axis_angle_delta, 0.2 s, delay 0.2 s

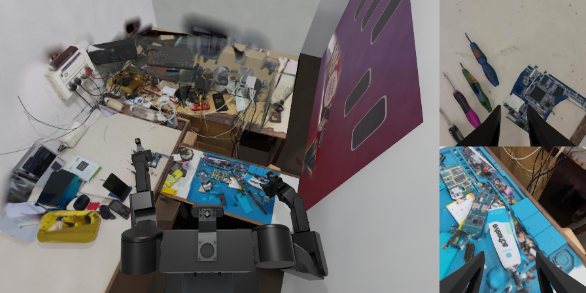R 373 -293 110, 63 42 -65, 60 -80 5, 54. L 546 373 72, 48 14 -87, 29 -96 1, 28. Camera -86 -17 1314, 49 -3 -87, -2 -100 2

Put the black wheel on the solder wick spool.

right position: -3.0 -5.2 -2.7; rotation: -0.31 0.46 0.83 21.9; gripper: 5.4
left position: -2.0 -2.5 0.4; rotation: 0.02 0.12 -0.99 12.8; gripper: 2.8
